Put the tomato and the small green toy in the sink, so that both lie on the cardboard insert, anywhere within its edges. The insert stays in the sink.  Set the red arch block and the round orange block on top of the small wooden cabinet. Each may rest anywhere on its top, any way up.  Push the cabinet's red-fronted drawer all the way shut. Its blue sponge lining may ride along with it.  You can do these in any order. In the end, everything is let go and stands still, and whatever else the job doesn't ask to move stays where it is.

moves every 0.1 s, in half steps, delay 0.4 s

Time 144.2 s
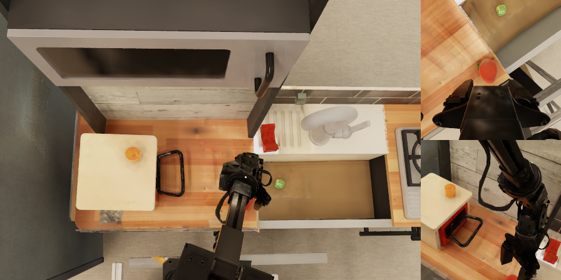C578 R530702262511596473419525553050

R498502496
R498502496
R498502496
R498502496
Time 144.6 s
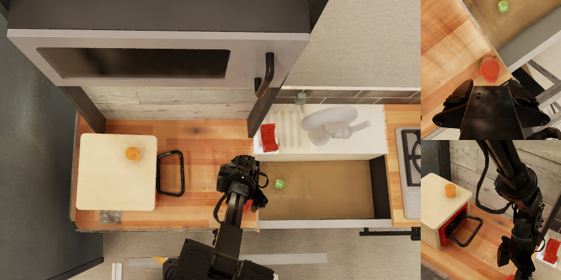C578 R529704261511595472419525553050

R497500498
hold
hold
hold
hold
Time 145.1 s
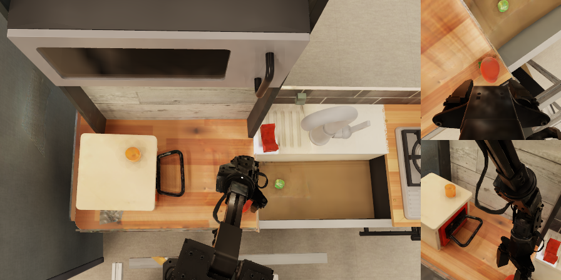C578 R529704261512595472419526552050

R503514495500502500500
R506524494
R506524490
R505516491500504500500
R508512495
R507514492
R507514492
